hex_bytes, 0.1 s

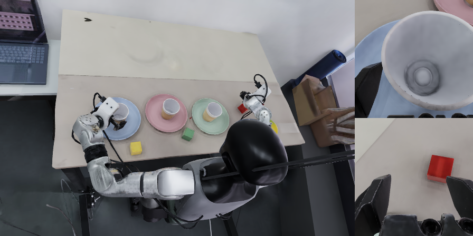R 540 695 530, 35 69 64, 76 20 -63, 58. L -14 753 388, 52 59 62, 78 -4 -62, 82. Camera 806, 26 85 46, 96 -29 0

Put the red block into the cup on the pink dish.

81D82283A7857DD80B5147FE7FB7FD80F80980300E
